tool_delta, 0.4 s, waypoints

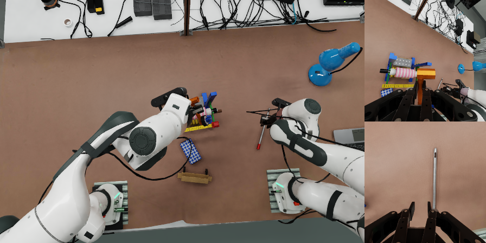R 460 1088 132, -11 99 -9, 94 7 -34, 33. L 44 749 154, 39 83 40, 84 -50 23, 14. Camera 1203, 0 99 14, 100 0 0

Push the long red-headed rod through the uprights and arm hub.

R496539530492513501499 L500500500500500500486
